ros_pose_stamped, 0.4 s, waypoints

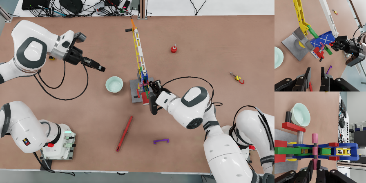R 262 -41 225, 73 47 -49, 50 13 86, 13. L 274 206 372, -8 -73 -68, -49 -57 66, 24. Camera -124 9 1060, 38 3 -93, 2 -100 -3
right_pose: {position: {x: 0.2625, y: -0.0409, z: 0.2246}, orientation: {x: 0.473, y: 0.722, z: 0.460, w: 0.205}}
right_gripper: {position: 0.0126}
left_pose: {position: {x: 0.2735, y: 0.2060, z: 0.3720}, orientation: {x: 0.883, y: -0.249, z: 0.063, w: 0.394}}
left_gripper: {position: 0.0245}

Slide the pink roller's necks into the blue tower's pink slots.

right_pose: {position: {x: 0.2661, y: -0.0424, z: 0.2266}, orientation: {x: 0.473, y: 0.723, z: 0.462, w: 0.201}}
right_gripper: {position: 0.0000}
left_pose: {position: {x: 0.2737, y: 0.2062, z: 0.3721}, orientation: {x: 0.882, y: -0.249, z: 0.063, w: 0.394}}
left_gripper: {position: 0.0247}
